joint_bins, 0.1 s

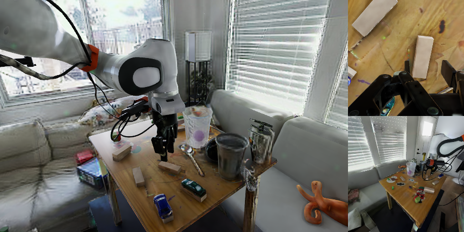R joints -15 -13 10 -134 0 122 62, 471 -46 60, 0 -1 -100, 92 39 0, 49. Camera 127 -451 416, 63 67 -39, 72 -70 -4

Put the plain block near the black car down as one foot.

128 129 128 127 128 129 131 140
